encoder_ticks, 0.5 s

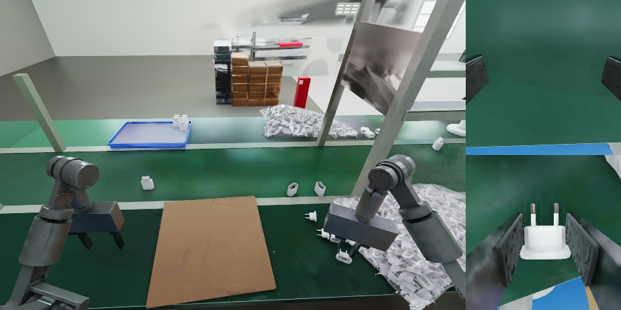R joints 148 -65 -120 -88 50 127 57, 451 -354 47, 0 -1 -100, -41 -91 1, 33. L joints -118 -89 105 -108 -12 135 -22, 472 416 56, -1 -1 -100, 1 -100 1, 94. Torso joints 171. Base. Camera 57 1 710, 81 0 -58, 0 -100 0
3726,1310,683,1047,2619,3494,2694,33,706,1038,3241,820,1908,3583,1801,94,171,0,0,2048

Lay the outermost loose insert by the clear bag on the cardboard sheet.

3729,1273,694,1067,2588,3498,2739,27,705,1038,3241,820,1908,3583,1801,94,171,0,0,2046
